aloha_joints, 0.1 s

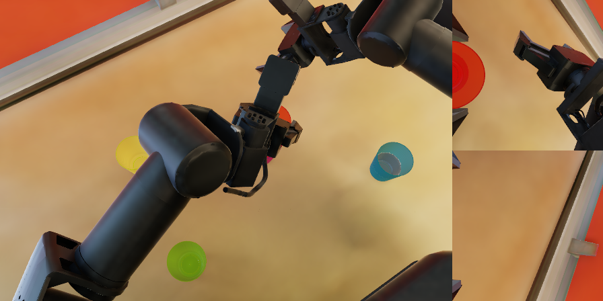R joints -29 -47 29 -97 -45 56 10, 544 -270 140, 55 33 -77, 51 -86 0, 107. L joints -50 9 -63 -99 77 66 38, 393 -175 193, 36 -54 -77, -83 -56 1, 74. Camera 167 53 868, 30 -17 -94, -50 -86 0
[-0.874, 0.159, -1.095, -1.733, 1.349, 1.156, 0.672, 0.69, -0.508, -0.826, 0.499, -1.691, -0.787, 0.984, 0.176, 1.00]

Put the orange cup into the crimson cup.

[-0.863, 0.173, -1.139, -1.707, 1.276, 1.101, 0.604, 0.59, -0.508, -0.826, 0.499, -1.691, -0.787, 0.984, 0.176, 1.00]
